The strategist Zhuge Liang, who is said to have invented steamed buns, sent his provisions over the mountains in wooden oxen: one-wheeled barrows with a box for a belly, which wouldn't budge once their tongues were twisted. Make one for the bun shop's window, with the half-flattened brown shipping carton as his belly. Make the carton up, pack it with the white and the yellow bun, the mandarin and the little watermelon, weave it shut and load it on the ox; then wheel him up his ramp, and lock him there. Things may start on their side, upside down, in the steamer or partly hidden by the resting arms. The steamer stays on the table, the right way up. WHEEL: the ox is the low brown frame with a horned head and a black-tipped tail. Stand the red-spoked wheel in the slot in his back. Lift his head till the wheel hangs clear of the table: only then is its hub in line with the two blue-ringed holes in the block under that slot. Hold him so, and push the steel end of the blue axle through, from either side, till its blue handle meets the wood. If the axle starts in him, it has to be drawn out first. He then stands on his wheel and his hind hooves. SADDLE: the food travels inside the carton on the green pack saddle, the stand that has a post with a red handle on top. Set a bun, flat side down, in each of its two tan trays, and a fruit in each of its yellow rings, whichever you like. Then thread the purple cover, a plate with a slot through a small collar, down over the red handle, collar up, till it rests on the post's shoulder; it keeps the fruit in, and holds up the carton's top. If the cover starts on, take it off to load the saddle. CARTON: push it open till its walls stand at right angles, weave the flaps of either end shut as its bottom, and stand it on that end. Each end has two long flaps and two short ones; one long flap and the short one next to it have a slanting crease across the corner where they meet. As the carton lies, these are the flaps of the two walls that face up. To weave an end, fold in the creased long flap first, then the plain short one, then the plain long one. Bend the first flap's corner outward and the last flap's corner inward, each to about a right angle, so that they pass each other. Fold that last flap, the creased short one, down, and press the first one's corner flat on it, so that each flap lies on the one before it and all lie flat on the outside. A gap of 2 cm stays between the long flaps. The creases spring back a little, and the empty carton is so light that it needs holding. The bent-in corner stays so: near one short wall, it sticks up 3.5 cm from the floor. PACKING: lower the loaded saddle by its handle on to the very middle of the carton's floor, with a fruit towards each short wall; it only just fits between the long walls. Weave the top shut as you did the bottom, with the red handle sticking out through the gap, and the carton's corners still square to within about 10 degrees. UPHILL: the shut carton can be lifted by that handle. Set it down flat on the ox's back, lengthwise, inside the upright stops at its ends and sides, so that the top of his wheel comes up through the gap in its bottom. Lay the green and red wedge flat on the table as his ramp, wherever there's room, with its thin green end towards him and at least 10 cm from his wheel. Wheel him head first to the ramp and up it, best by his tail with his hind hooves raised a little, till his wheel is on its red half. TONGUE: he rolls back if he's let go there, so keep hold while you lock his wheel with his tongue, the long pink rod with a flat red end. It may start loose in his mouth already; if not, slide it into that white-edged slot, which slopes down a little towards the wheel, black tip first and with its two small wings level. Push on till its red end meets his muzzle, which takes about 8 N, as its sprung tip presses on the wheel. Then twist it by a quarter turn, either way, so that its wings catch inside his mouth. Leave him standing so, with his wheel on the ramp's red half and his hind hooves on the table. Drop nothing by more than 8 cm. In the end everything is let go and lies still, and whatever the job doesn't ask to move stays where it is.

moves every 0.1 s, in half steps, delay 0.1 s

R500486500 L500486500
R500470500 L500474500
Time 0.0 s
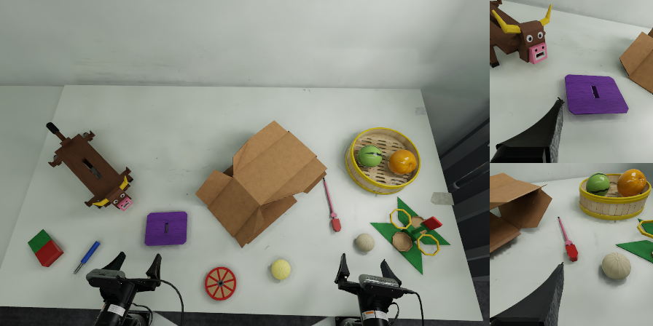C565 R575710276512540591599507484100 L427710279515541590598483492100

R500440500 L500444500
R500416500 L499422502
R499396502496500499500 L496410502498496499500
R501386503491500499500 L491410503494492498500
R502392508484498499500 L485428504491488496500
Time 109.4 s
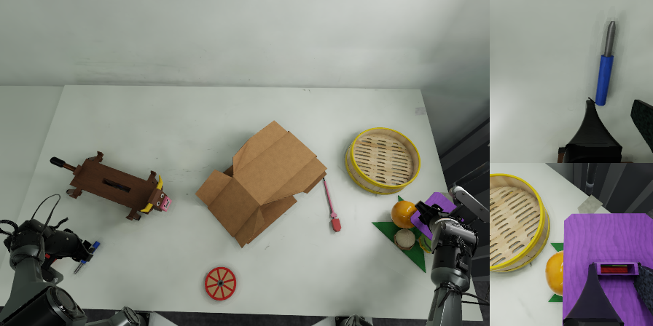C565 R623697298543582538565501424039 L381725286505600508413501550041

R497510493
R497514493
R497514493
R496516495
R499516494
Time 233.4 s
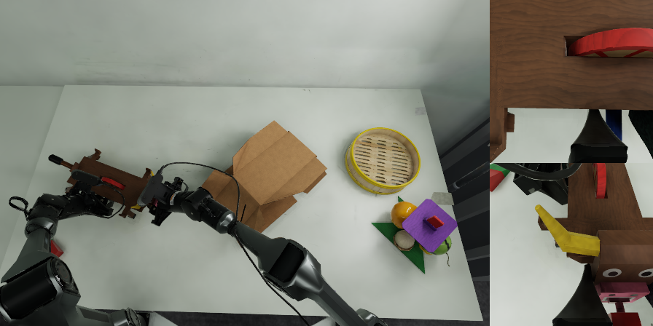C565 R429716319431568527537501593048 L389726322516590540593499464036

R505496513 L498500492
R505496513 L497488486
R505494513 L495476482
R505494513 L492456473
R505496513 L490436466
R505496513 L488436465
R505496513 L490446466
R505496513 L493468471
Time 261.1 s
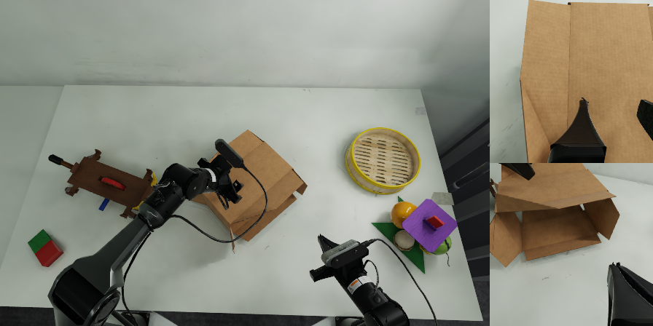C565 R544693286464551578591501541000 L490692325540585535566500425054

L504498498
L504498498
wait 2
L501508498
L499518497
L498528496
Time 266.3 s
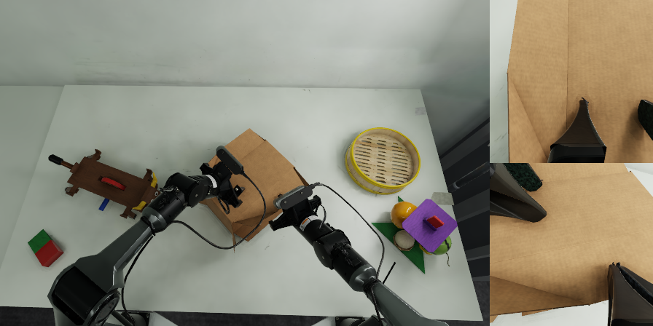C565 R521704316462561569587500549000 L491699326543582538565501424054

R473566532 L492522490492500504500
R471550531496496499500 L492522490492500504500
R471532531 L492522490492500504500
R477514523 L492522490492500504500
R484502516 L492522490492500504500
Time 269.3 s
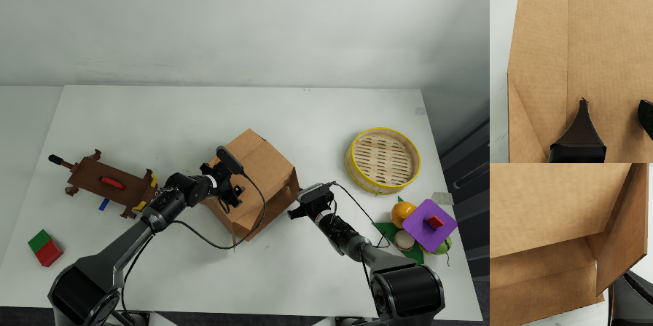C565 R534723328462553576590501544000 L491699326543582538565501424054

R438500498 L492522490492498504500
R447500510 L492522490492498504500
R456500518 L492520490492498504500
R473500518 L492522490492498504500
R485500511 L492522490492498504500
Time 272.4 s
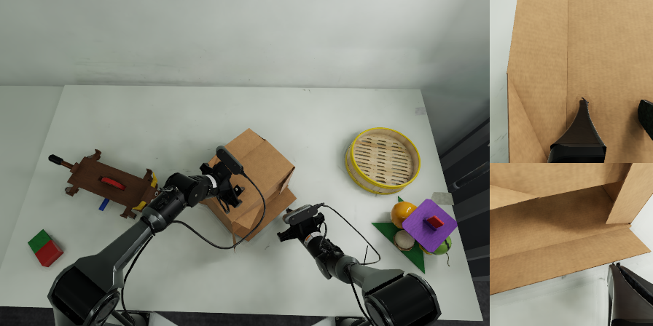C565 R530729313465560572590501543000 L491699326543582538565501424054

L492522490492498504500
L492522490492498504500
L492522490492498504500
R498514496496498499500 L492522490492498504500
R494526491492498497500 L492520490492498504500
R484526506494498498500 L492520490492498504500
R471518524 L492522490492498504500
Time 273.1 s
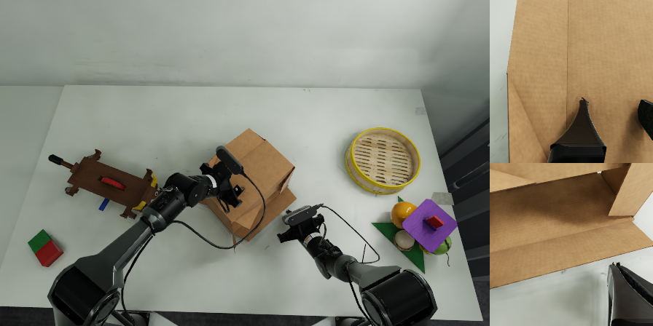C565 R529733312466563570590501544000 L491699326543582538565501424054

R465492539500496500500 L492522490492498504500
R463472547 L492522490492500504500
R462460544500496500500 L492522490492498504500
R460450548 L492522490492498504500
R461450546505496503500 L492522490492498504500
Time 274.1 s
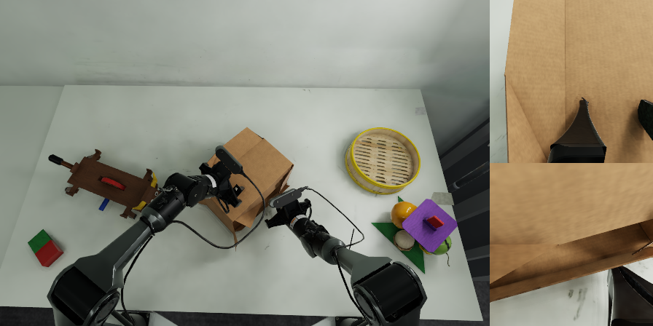C565 R521730322466566566589501546000 L490699326543582539566501425054

R510460482508498506500 L494522488491500506500
R522456469507498505500 L494522488491500506500
R529448454505500503500 L494522488491500506500
R537440450505502503500 L494522488491500506500
R528456463 L494522488491500506500
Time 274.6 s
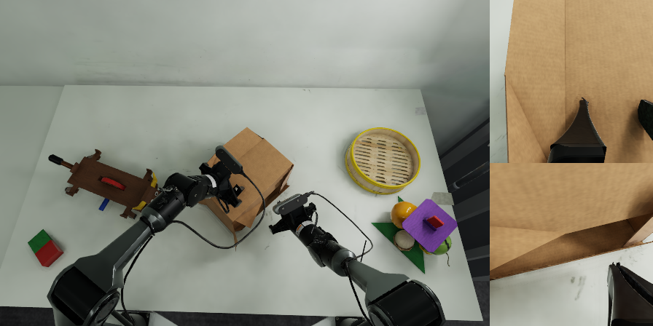C565 R524721315463562569588501547000 L490699326543582539566501425054

R529456462502504501500 L494522488491500506500
R532452457 L494522488491500506500
R528460463 L494522488491500506500
R530458460499506502500 L494522488491500506500
R534452455 L494522488491500506500
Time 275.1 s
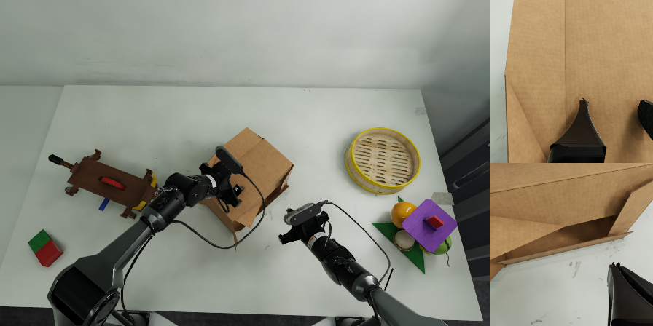C565 R529712308463561570589500546000 L490699326543582539566501425054

R527464465 L494522488491500506500
R528464463499504502500 L492522490491500506500
R530462460 L492522490491500506500
R528464463 L494522488491500506500
R524468465500502500500 L494522488491500506500
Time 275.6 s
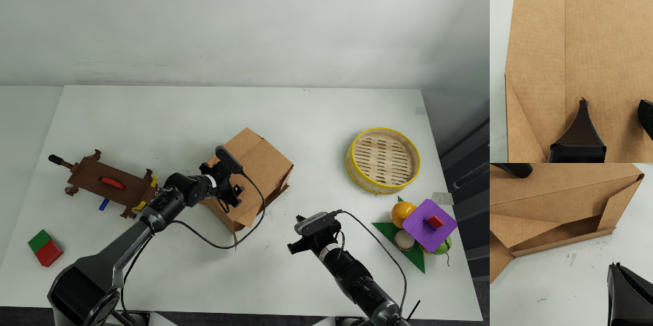C565 R535704300465559572590500544000 L490699326543582539566501425054

R520474470 L494522488491500506500
R517476473 L494522488491500506500
R516480477 L494522488491500506500
R515482481 L494522488491500506500
R511486488 L494522488492500504500
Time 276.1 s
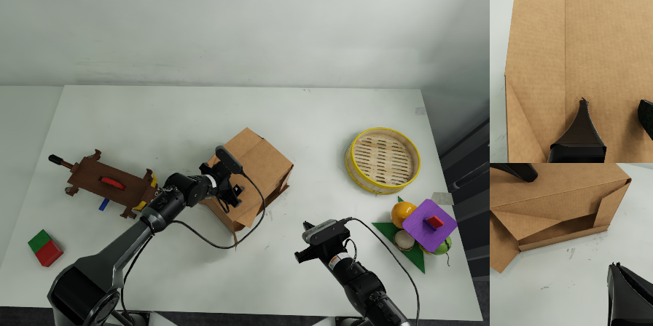C565 R537700295465559572590500544000 L490699326543582539566501425054

R510484490 L494522488492500504500
R510482492 L494522488491500506500
R511480491 L495520489492500504500
R510476490 L494520488492500504500
R507478493503502502500 L492520490491500506500
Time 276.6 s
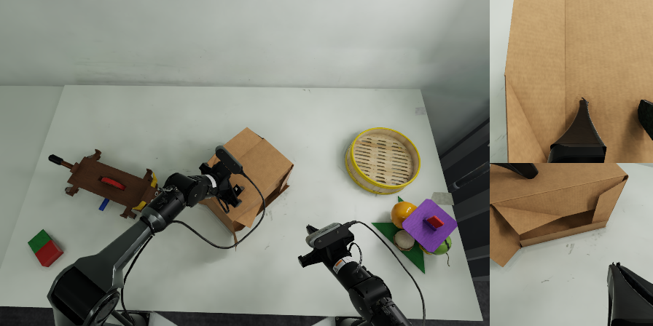C565 R539699293465560571590500544000 L490699326543582539566501425054

R506480499 L494522488491500506500
R503482502 L494522488492500504500
R503486502 L494520488492500504500
R503486502 L494522488491500506500
R503486502 L494522488491500506500
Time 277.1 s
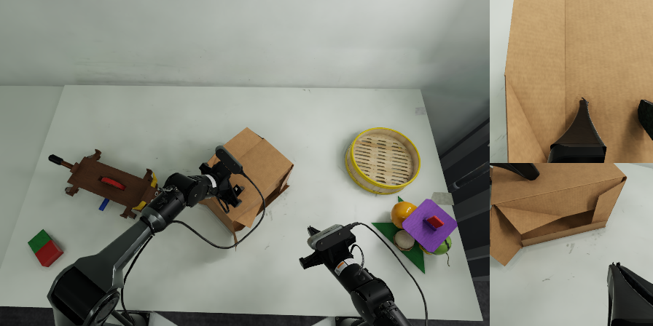C565 R539698292465560572590501544000 L490699326543582539566501425054

R503486502 L494520488492500504500
R503486502 L494522488492500504500
R503486502 L494520488491500506500
R503486502 L494520488491500506500
R503486502 L494520488492500504500
R503488502 L494522488492500504500
R502490501 L494522488491500506500
R502494501 L494520488491500506500
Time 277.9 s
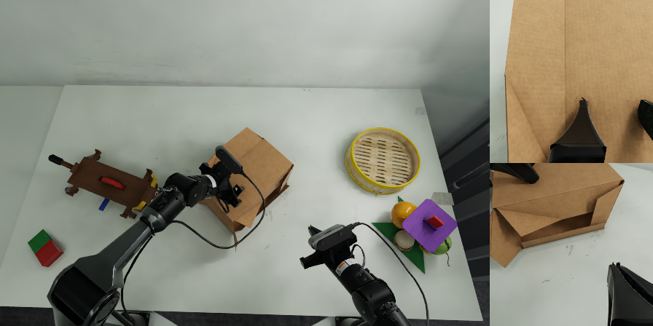C565 R539697292465559573590501543000 L490699326543582539566501425054

L494520488492500504500
L492520490492500504500
L494522488491500506500
L494522488491500506500
R492502497501496503500 L494524488492500504500
R485506497502494504500 L494526488492500504500
R471512492507486505500 L494526488491500506500
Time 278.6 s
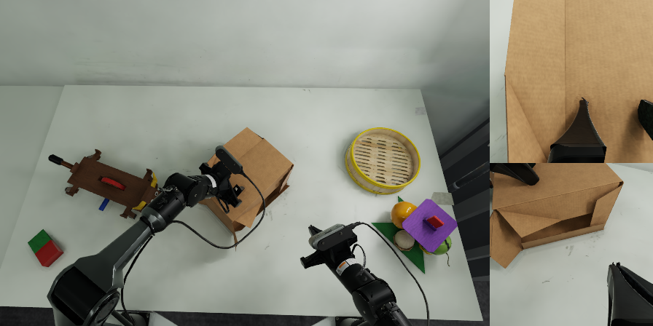C565 R539696292463559572590501544000 L490699326543582539566501425054

R462520488512480504500 L495522489492500504500
R455528484513476499500 L495522489492500504500
R454528485515476496500 L495524489492500504500
R462526488512480494500 L495524489492500504500
R470526491509484494500 L495524489492500504500
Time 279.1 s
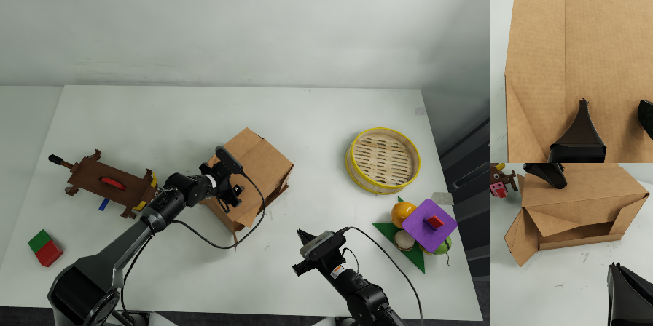C565 R530698290453551572583497556000 L490699326543582539566501425054

R472526491507484493500 L494524491492500504500
R471528489508484491500 L494522491492500504500
R463532487510480485500 L495522489492500504500
R458534483512478479500 L495524489492500504500
R458534483514480473500 L495524489492500504500
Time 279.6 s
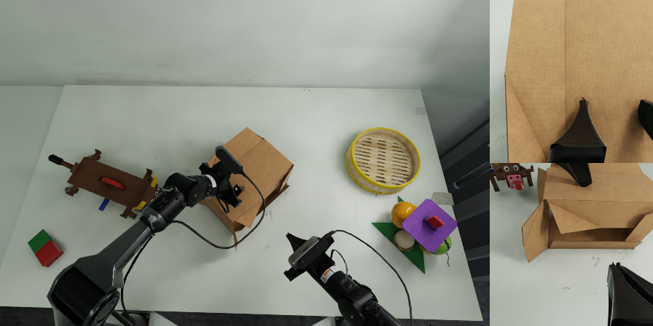C565 R523701288447549569574488566000 L490699326543582539566501425054

R461534485513484470500 L495524489492500504500
R466538496514486466500 L495522489492500504500
R464536507517484465500 L495522489492500504500
R455530520520478468500 L495524489492500504500
R447528527522474472500 L495524489492500504500
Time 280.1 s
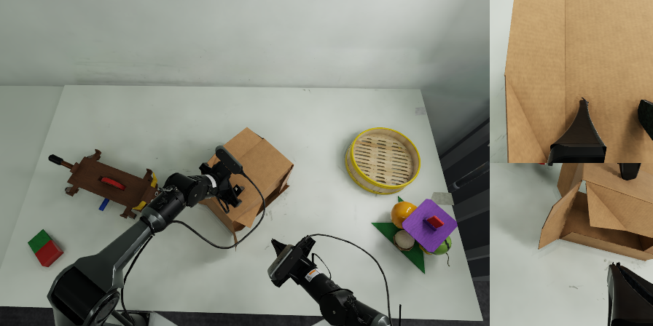C565 R515708287449554567561467572000 L490699326543582539566501425054

R442528528523470474500 L495524489492500504500
R439528528521468480500 L495522489492500504500
R441530529517468485500 L495522489492500504500
R441528529515468489500 L495522489492500504500
R447524524510472492500 L495524489492500504500
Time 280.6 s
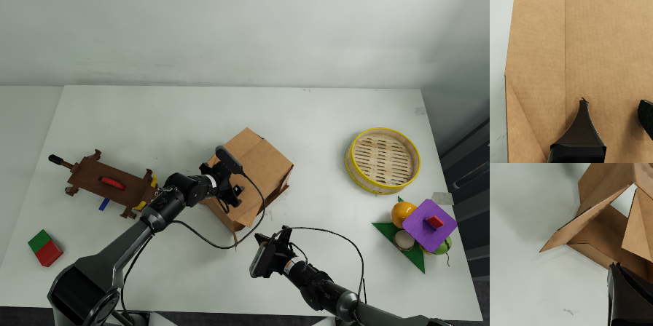C565 R503714293443554562537450578000 L490699326543582539566501425054

R455520520508474496500 L495524489492500504500
R474500521504486498500 L495524489492500504500
R489480519503494499500 L495522489492500504500
R510462517500502500500 L495522489492500504500
R526452511498506499500 L495522489492500504500
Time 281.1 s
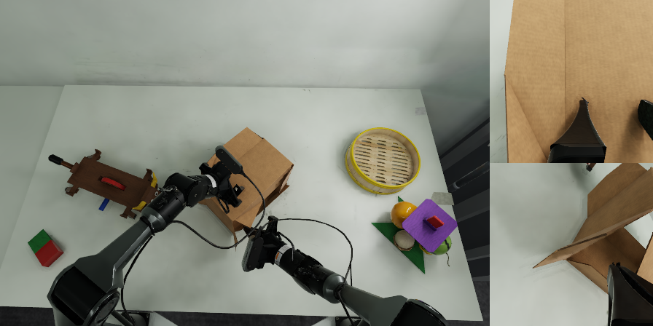C565 R498714297439554558528446580000 L490699326543582539566501425054

R527446514501508503500 L495524489492500504500
R520448516502508504500 L495524489492500504500
R510466514502506504500 L495524489492500504500
R504480508 L495522489492500504500
R507494493 L495522489492500504500
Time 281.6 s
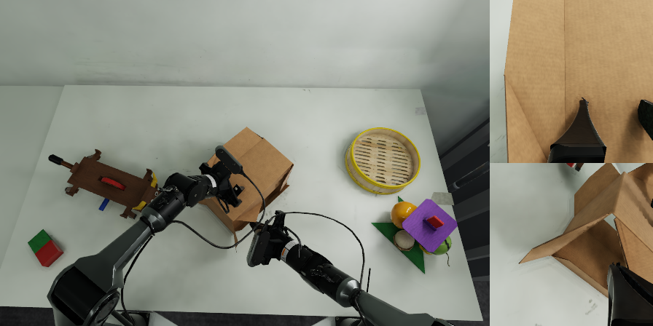C565 R502707299441554560530446578000 L490699326543582539566501425054

R511496481 L494522491492500504500
R514498466 L495524489492500504500
R513502453500496500500 L495524489492500504500
R495496443498488499500 L495524489492500504500
R481488436498480499500 L495522489492500504500
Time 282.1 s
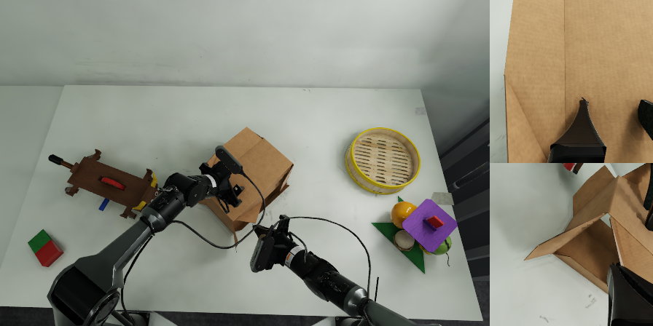C565 R504704294439552561531445578000 L490699326543582539566501425054

R469482430498474499500 L495524489492500504500
R464480429498472499500 L495524489492500504500
R469486442497478498500 L495524489492500504500
R464490461498482499500 L495522489492500504500
R462496474498486499500 L495522489492500504500
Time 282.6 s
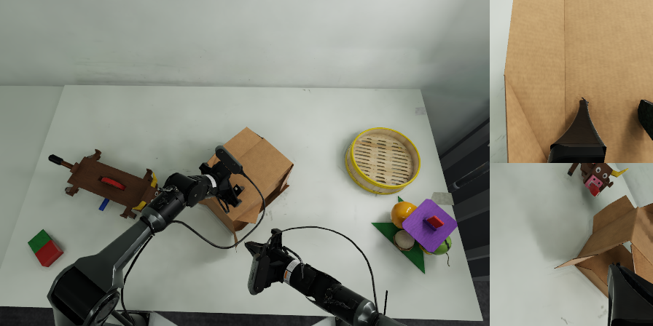C565 R497700283431552550518446582000 L490699326543582539566501425054

R466500482500488500500 L495522489492500504500
R471512489498492499500 L495524489492500504500
R475518497498494499500 L495524489492500504500
R477516501 L495524489492500504500
R476512503 L495522489492500504500
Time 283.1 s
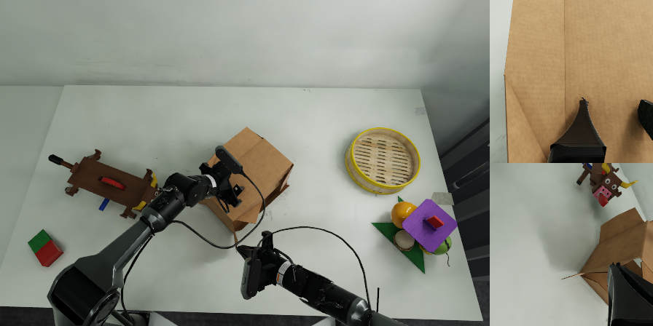C565 R493700282429553547514446583000 L490699326543582539566501425054

R478510504 L495522489492500504500
R479510502 L494522491492500504500
R479510502 L495524489492500504500
R483508500 L495524489492500504500
R487506498 L495524489492500504500
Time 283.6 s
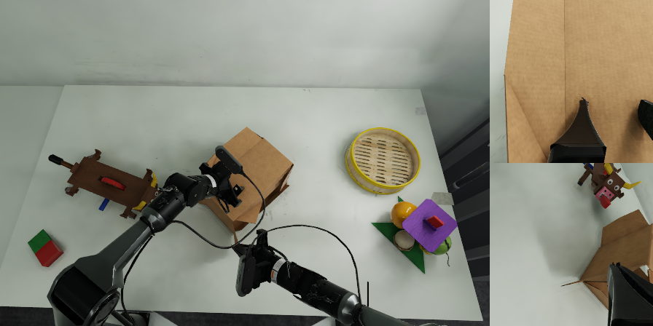C565 R490702283429553547514446583000 L490699326543582539566501425054

R491504496 L495522489492500504500
R493504495 L495522489492500504500
R493504495 L495524489492500504500
R493504495 L495524489492500504500
R493504495 L495524489492500504500
R493504495 L495522489492500504500
R493504495 L495522489492500504500
